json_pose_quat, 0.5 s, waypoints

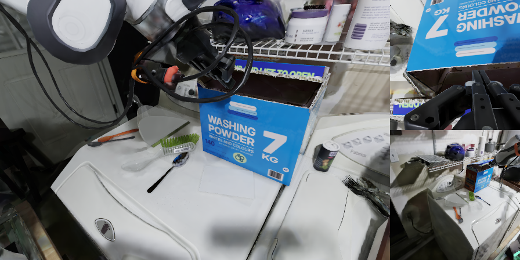R 547 -276 293, 61 -26 -75, 27 96 -11, 0. Camera 200 -482 451, 61 55 -57, 63 -77 -7
{"arm": {"position": [0.547, -0.276, 0.293], "rotation": [0.343, 0.111, 0.928, -0.098], "gripper": 0.000}}

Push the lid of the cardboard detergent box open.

{"arm": {"position": [0.609, -0.258, 0.289], "rotation": [0.342, 0.110, 0.928, -0.098]}}
